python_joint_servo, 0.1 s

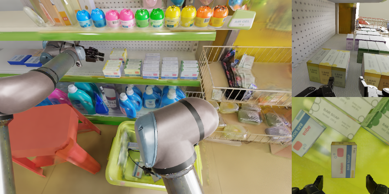R joints 119 -37 124 -161 -91 -181, 270 -16 106, -24 -15 -96, 51 -86 0, 80. L joints 101 -41 55 -107 -156 -93, 813 366 606, 20 -89 -41, -98 -22 0, 48. Camera 74 -20 1093, 64 10 -76, 10 -99 -5
right.servo_j([2.083, -0.651, 2.160, -2.806, -1.583, -3.151])
right.gripper.move(0.080)
left.servo_j([1.764, -0.722, 0.964, -1.875, -2.729, -1.629])
left.gripper.move(0.048)

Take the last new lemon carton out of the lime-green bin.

right.servo_j([2.078, -0.429, 2.051, -2.920, -1.584, -3.154])
right.gripper.move(0.081)
